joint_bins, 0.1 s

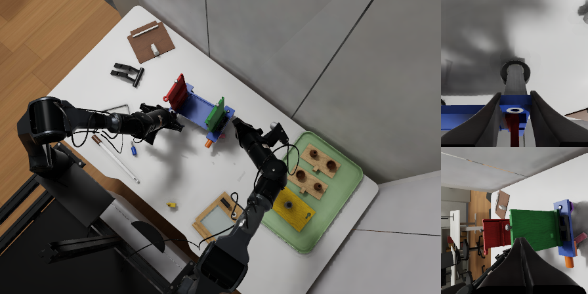R joints 5 109 -84 64 54 -20, 451 -100 251, 34 78 -53, 3 -57 -82, 0. L joints -37 115 -58 57 27 84, 372 134 61, 52 9 -85, -16 99 0, 30. Camera 204 -239 1191, 16 14 -98, 64 -77 0

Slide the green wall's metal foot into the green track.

128 128 128 128 128 128 0 128 128 128 129 126 131 0
